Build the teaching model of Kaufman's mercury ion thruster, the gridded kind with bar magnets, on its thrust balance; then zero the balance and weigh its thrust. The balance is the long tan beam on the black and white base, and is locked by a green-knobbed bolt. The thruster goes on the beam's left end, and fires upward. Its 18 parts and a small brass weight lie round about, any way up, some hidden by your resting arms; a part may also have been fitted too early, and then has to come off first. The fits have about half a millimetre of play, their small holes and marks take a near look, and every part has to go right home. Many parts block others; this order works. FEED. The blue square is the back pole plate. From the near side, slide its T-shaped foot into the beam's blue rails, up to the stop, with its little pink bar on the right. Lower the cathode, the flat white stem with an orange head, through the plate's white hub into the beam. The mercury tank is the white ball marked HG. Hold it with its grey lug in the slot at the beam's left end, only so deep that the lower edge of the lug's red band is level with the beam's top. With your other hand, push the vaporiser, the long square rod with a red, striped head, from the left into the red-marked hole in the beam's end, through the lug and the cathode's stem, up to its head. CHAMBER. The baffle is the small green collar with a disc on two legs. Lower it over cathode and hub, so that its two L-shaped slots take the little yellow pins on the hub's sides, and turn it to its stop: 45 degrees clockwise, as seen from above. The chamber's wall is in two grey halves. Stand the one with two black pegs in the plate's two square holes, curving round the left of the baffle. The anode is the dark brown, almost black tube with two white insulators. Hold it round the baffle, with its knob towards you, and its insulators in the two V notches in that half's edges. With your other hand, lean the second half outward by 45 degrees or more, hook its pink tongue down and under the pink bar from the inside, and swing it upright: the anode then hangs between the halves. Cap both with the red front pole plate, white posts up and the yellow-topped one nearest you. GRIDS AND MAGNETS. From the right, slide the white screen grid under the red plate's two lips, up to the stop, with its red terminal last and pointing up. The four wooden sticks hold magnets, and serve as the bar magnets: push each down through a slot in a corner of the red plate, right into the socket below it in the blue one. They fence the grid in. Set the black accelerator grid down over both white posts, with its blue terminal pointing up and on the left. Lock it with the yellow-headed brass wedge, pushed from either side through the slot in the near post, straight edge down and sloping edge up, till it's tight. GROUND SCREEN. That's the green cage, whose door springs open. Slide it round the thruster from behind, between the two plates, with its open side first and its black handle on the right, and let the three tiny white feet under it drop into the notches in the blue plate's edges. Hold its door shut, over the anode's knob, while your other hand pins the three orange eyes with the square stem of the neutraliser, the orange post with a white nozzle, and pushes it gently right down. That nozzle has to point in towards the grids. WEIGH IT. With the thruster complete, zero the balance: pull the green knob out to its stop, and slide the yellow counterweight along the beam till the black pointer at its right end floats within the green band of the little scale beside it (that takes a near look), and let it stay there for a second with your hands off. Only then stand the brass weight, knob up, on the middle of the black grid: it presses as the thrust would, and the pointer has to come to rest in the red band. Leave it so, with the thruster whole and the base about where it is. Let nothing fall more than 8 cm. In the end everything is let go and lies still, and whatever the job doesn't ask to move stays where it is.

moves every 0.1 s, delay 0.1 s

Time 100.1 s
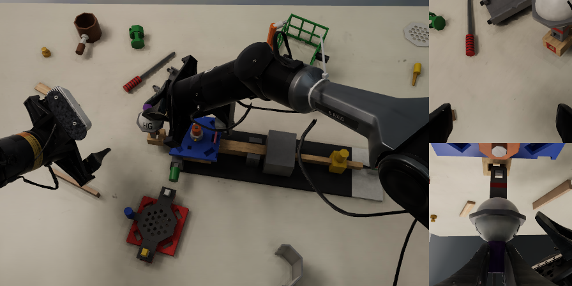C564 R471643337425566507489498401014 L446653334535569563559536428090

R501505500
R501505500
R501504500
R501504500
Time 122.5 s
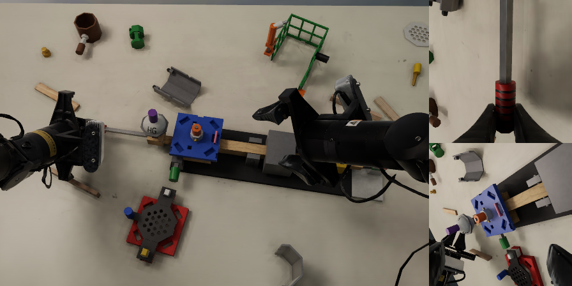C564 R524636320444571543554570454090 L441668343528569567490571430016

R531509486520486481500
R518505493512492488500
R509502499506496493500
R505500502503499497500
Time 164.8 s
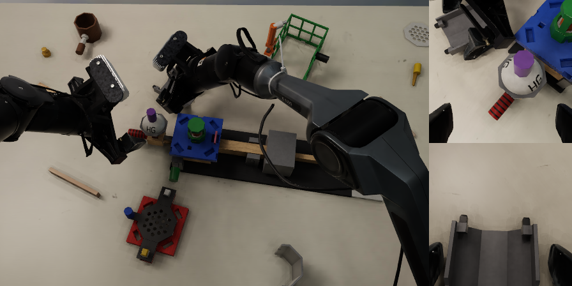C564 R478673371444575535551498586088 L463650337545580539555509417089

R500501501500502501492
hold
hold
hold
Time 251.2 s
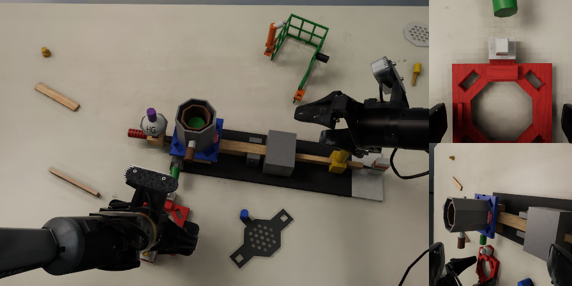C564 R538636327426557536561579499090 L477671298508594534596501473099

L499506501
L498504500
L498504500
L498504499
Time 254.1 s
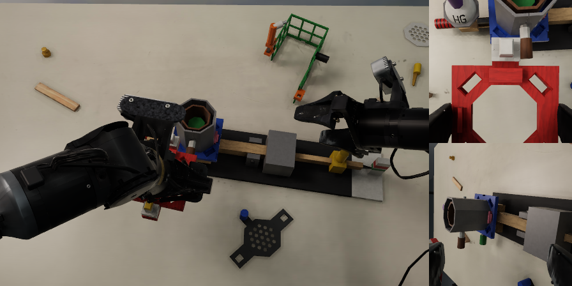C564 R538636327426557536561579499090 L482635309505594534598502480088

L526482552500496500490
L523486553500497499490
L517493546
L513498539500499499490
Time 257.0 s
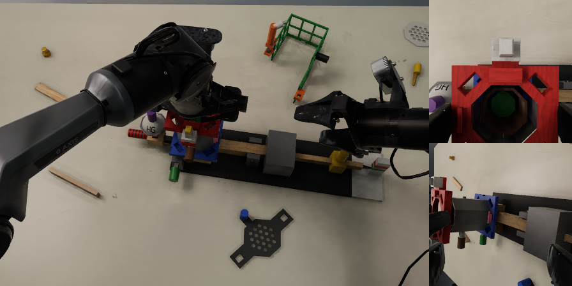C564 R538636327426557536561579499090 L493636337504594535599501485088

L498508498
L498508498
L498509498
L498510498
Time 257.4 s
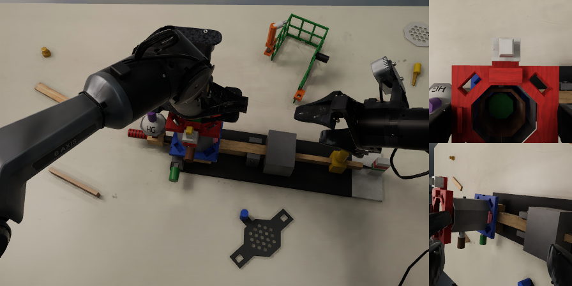C564 R538636327426557536561579499090 L493637337505593535599500485088

L498512498
L498512498
L497511498
L497510498
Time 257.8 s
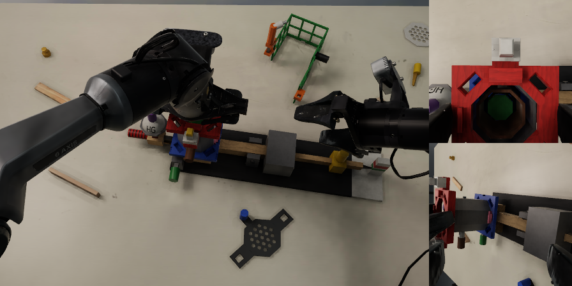C564 R538636327426557536561579499090 L493638337506593535599499485088

L497509498
L497508498
L497508498
L498506499
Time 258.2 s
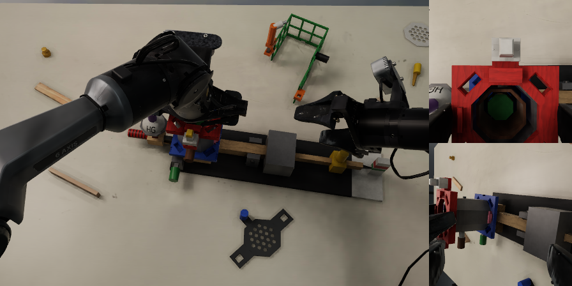C564 R538636327426557536561579499090 L493639337506593535599500484088

L498505499
L498505499
L498505499
L499504499
L499504499
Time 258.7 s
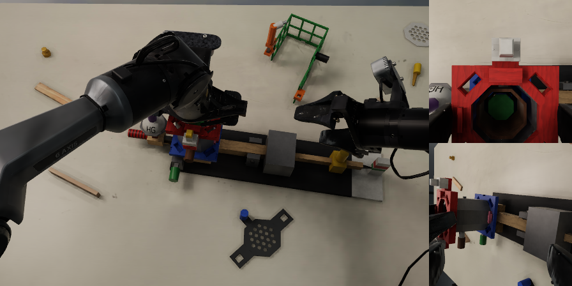C564 R538636327426557536561579499090 L493639337506593535599500485088

L499504499
L499504499
L499503499
L499503499
L499503499
L499503499
L499503499
L499502499
L499503499
L500503499
L500502499
L499502499
L498500499
L498497499498499501490
L499498498
L500498498498500500490
L502498498
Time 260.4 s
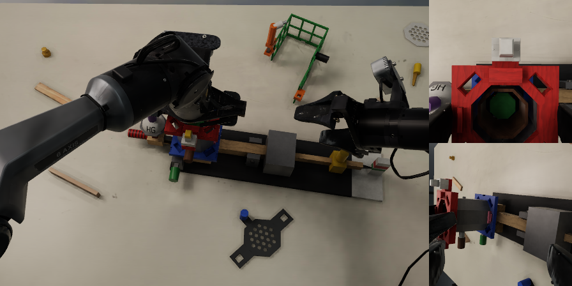C564 R538636327426557536561579499090 L492639337504594534599501485088

L502498498
L502498499
L502498499
L501499500
L500500500
L500501500
L500502500
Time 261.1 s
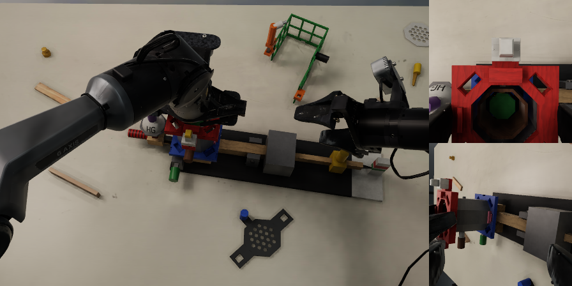C564 R538636327426557536561579499090 L492639337505594534599500485088

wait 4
L499500501
L499500500
L499500500
L498500500
L498500500
L497500500
L498501500
L498502500
L498501500
L498501500
L498501500
L498501500
L498501500
L498501500
L498501500
L498501500
L498501500
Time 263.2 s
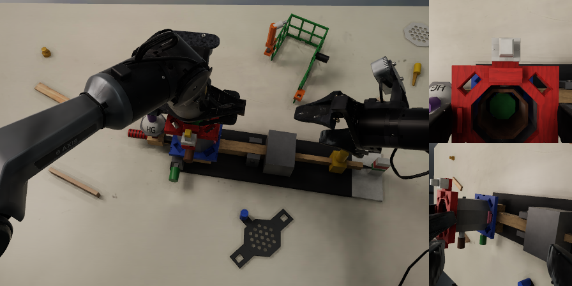C564 R538636327426557536561579499090 L492639337505594534599500485088

L498501500
L498501500
L498501500
L498501500
L501497500501501501490
L503493500502502501490
L502492499
L501491499
L501491499
L501491500
L502492500
L502493500
L502494500
L502495500
L501495500
L501495499
L501495499
L501495499
L501495499
L501495500
L500495500
L501496500
L501496500
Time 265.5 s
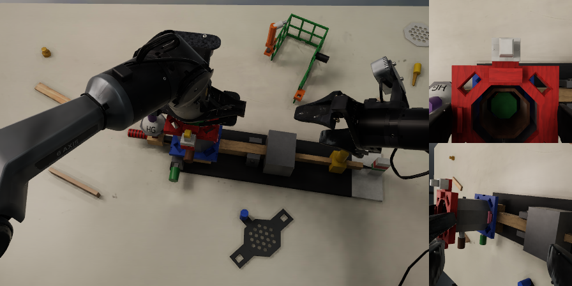C564 R538636327426557536561579499090 L492639337504594534599501485088

L501496500
L501496500
L501497500
L501497501
L501497501
L501497501
L501497501
L501497501
L501498501
L501498501
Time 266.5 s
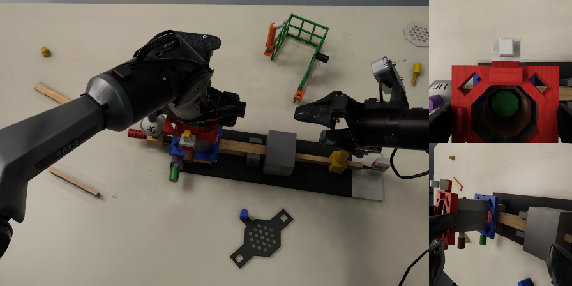C564 R538636327426557536561579499090 L492639336504594534599502484088

L501499501
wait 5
L500500502
L499501503
L499502503
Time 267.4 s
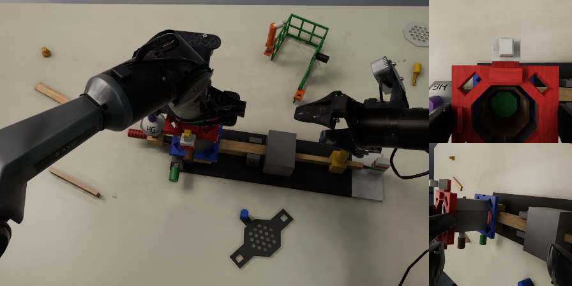C564 R538636327426557536561579499090 L492638337504594534599501484088

L499502502
L499504501
L498505501
L498506501
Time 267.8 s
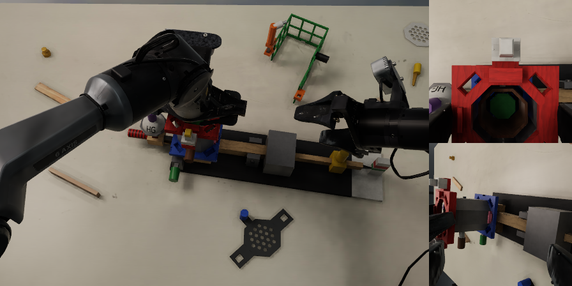C564 R538636327426557536561579499090 L493638337505594535599501484088

L497507501
L497507500
L496507500
L496507499
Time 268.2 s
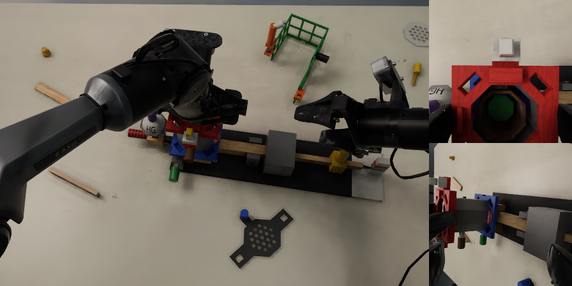C564 R538636327426557536561579499090 L493638337506593536599500484088

L496507499
L496507499
L497506500
L498504500
L498504500
L498504500
L499504500
L499503500
L499503500
L499503500
L499503500
L499502500
L500502499
L500502500
L500502500
L500502500
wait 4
L500499501498499501490
L500497502497498502490
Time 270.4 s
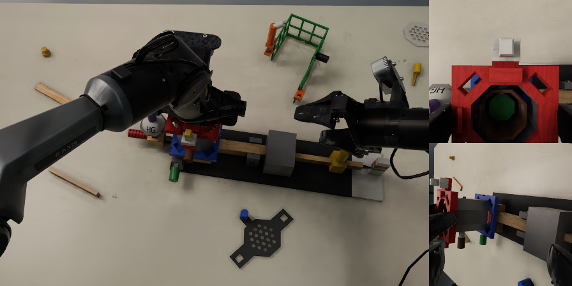C564 R538636327426557536561579499090 L493639337505594535599500484088

L500498502497498502490
L500498501498499502490
L500498499
L500499497
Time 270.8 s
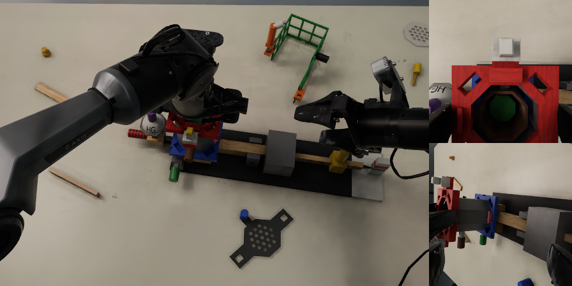C564 R538636327426557536561579499090 L493639338503595532599502486088

L499499496
L499499495
L498499495
L498499495
L498500495
L498500495500501500490
L498500496
L498500496501501499490
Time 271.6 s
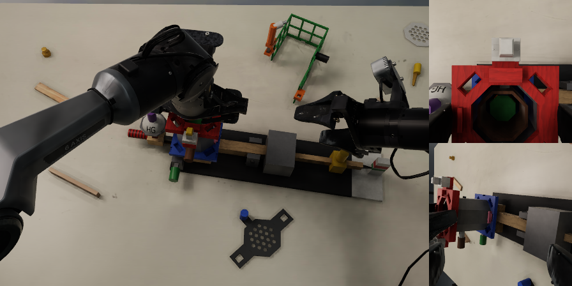C564 R538636327426557536561579499090 L493639338503594533599502485088

L499500496502500499490
L499501497
L499501498501500499490
L500502499
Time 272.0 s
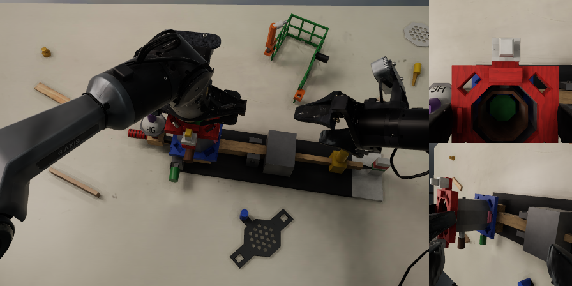C564 R538636327426557536561579499090 L492639337505594535599501485088

L500502499
L500502499
L500502499
L500502499
L500502499
L500502499
L500502499
L500502499
L500502499
L500502499
L500502499
L500502499
L500502499
L500500499
L501498499
L500498499
L500498498
L500499498
L499499497
L499499497
L499499497
L500499497
L500499497
L500499497
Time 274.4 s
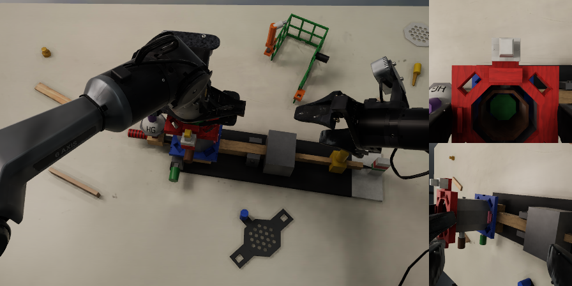C564 R538636327426557536561579499090 L492639337505594535599500485088

L500500498
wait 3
L501499499
L501499498
hold
L500499498
hold
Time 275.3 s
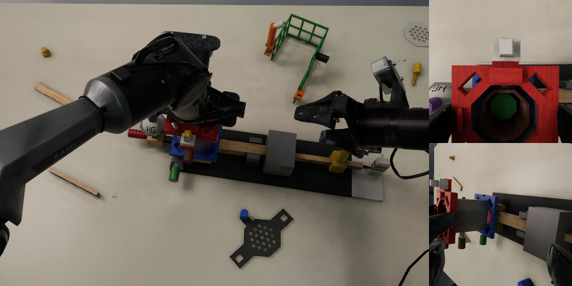C564 R538636327426557536561579499090 L492639337505593535599501484088

L501500498
hold
hold
hold
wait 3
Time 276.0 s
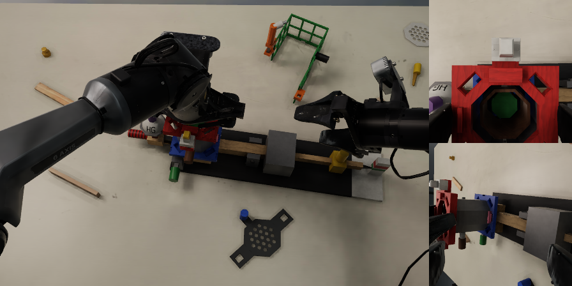C564 R538636327426557536561579499090 L492639336504593536599501484088

L500498501500499500490
L499497503
L500495504
L500493505
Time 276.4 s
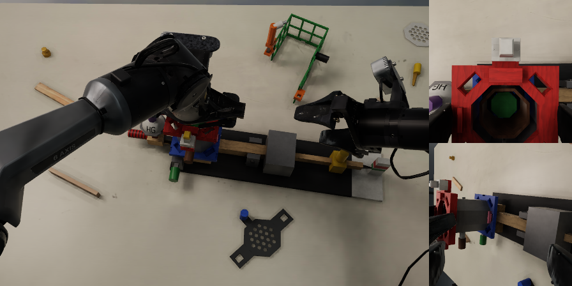C564 R538636327426557536561579499090 L492639336504593535599501485088

L501491505
L502488506
L502488506
L502488507
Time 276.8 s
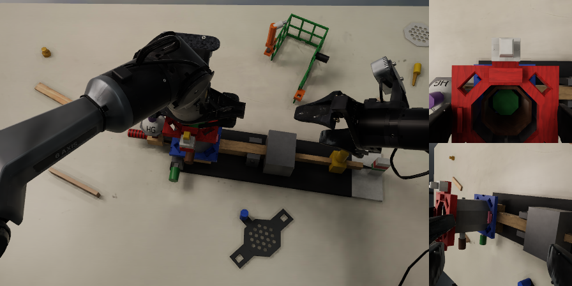C564 R538636327426557536561579499090 L492639336503594533599502486088

L502488507
L502489508503501499490
L502489508503501499490
L503489508503501499490
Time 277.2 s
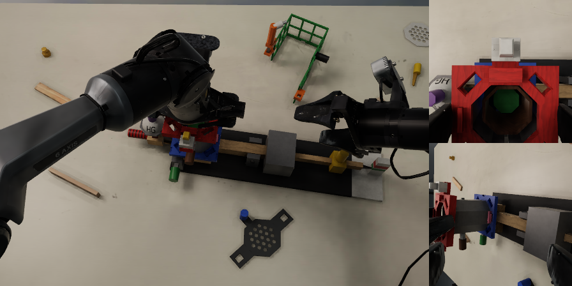C564 R538636327426557536561579499090 L491638335502595533599502486088

L503489508503501499490
L503490508503501498490
L502493506503501498490
L501496504
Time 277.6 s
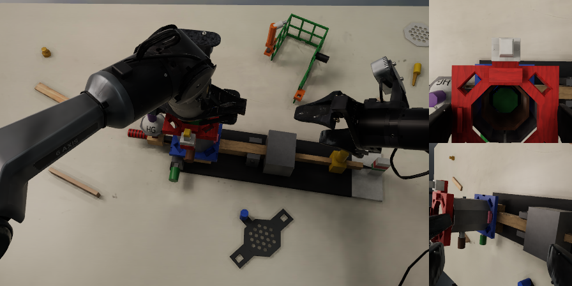C564 R538636327426557536561579499090 L492637336502594533599502486088

L500497504
L501497503
L500497502
L500498501
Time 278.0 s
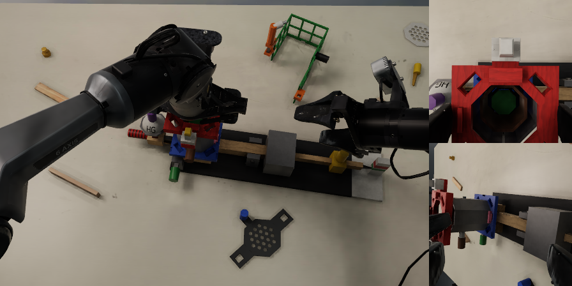C564 R538636327426557536561579499090 L492637336503594534599502486088

L500498501
hold
hold
hold
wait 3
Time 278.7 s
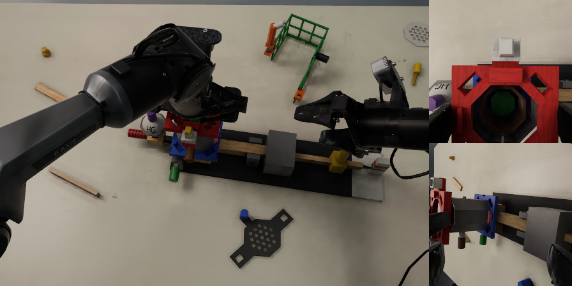C564 R538636327426557536561579499090 L493636337504594534599501486088

L499500500499500498490
L499500500498500495490
L498500500498500492490
L497502499498501491490
L498503498498501492490
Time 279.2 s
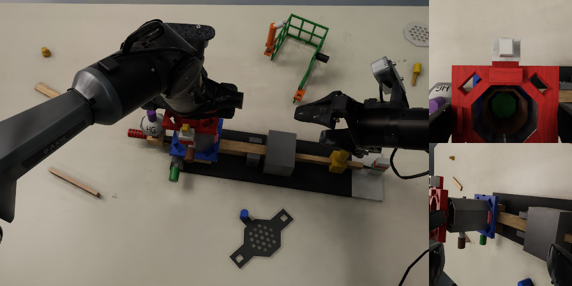C564 R538636327426557536561579499090 L491635338509594534599496486088

L499503498498501493490
L500504498498500495490
L501504498
L501504498
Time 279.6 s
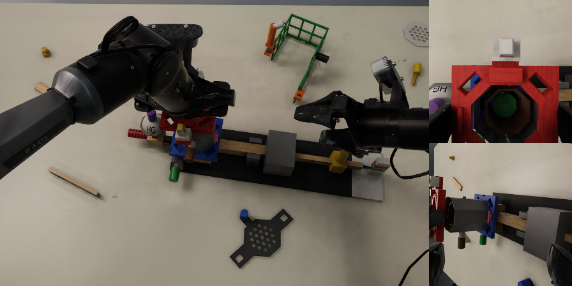C564 R538636327426557536561579499090 L490636338516593533598488486088

L501504498
L501504499
L501503499
L501503498
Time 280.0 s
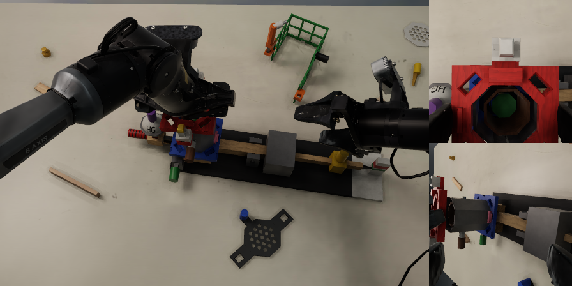C564 R538636327426557536561579499090 L491636338516593533598488486088

L501503498
L501503498
L500503498
L500502499
hold
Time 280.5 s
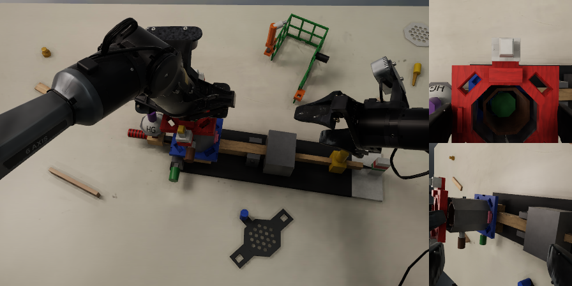C564 R538636327426557536561579499090 L491637337517593532598487486088

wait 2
L501502499
L503503497
L503504498
L503504498
L503503498
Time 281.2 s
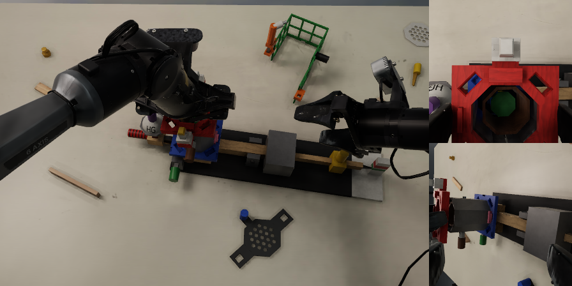C564 R538636327426557536561579499090 L491637337517593532598487486088

L503503498
L504502498
L504502499
L504502499
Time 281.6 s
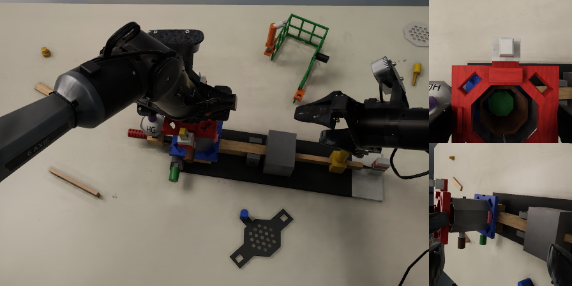C564 R538636327426557536561579499090 L492638337517593532598487485088

L505502499
L505502499
L504502500
L503502500
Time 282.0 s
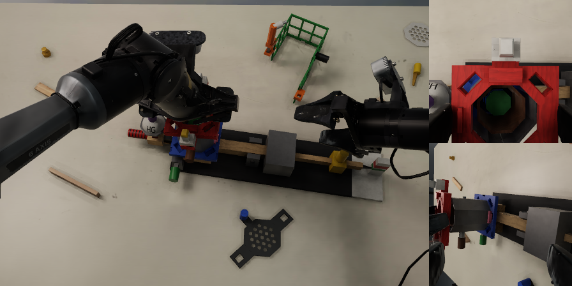C564 R538636327426557536561579499090 L492638336517593532598487485088

L503502500
L503502500
L503502500
L502502500
L502502500
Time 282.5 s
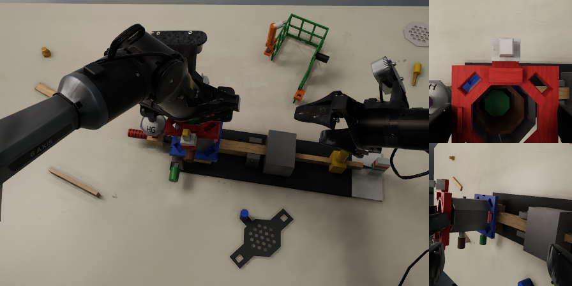C564 R538636327426557536561579499090 L493638336517593532598487486088

L501502500
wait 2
L500502499
hold
L499499500
L498498500499499499490
L497497501499499498490
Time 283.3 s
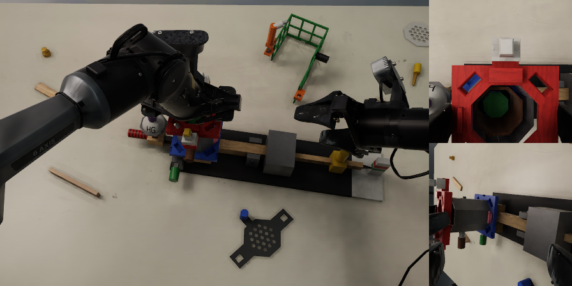C564 R538636327426557536561579499090 L493638337517593533598487486088

L496496501499499497490
L495496501499499497490
L494497501
L494499501
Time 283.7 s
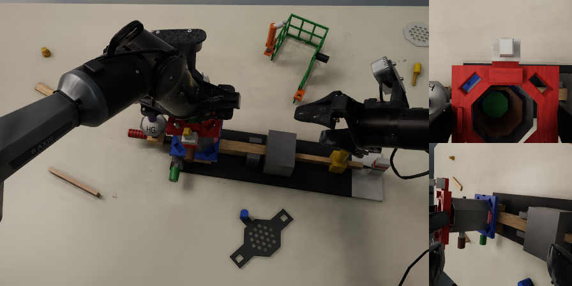C564 R538636327426557536561579499090 L493638337518593532598485487088

L495500500
L495501500
L495502500
L496503500
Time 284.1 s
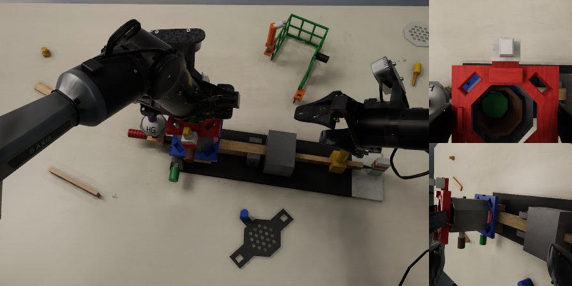C564 R538636327426557536561579499090 L493638337519593532598484487088

L495504500
L495504500
L495504500
L495504500
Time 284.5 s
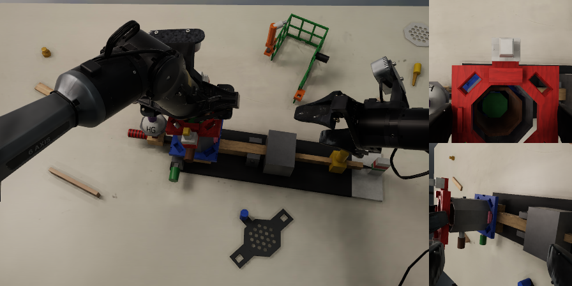C564 R538636327426557536561579499090 L493637337519593532598484487088

L495504500
L495504500
L495504500
L497504500
L497503499
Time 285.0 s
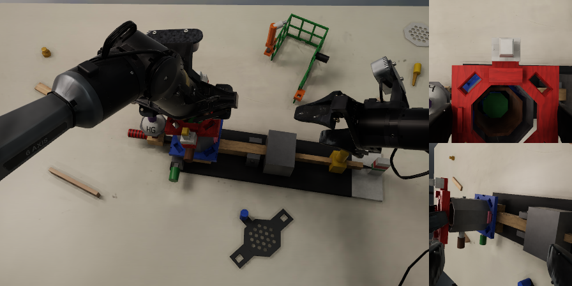C564 R538636327426557536561579499090 L492637337520592532598483487088

L498503499
L498503500
L498503500
L498503499
L498503499
L499503499
L498503499
L498503499
L499503499
L499501500
L500498500
L499497500
L498496500
L497496500
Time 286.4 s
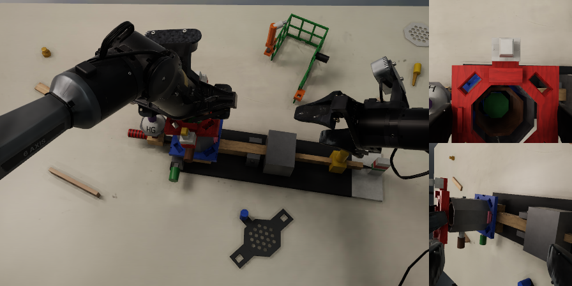C564 R538636327426557536561579499090 L492637337520592533598483487088

L496496500
L498496499
L499496499
L500496499
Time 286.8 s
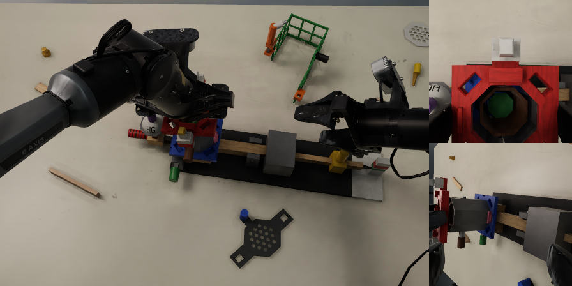C564 R538636327426557536561579499090 L491638337520593532598484487088

L500497499
L500497499
L500497499
L500497499
L500497499
L500497499
L501497500
L501497500
L501498500
